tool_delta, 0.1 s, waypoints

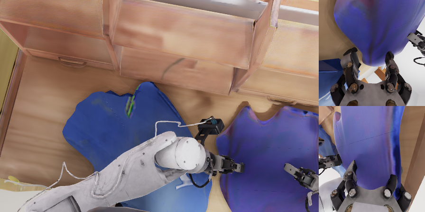R 392 1126 43, -39 79 48, 83 52 -17, 86. L 199 1130 49, 65 75 -10, 74 -66 -9, 72. Camera 1165, 0 98 20, 100 0 0

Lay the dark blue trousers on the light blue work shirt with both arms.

R495484504505498498496 L493512501497498502495
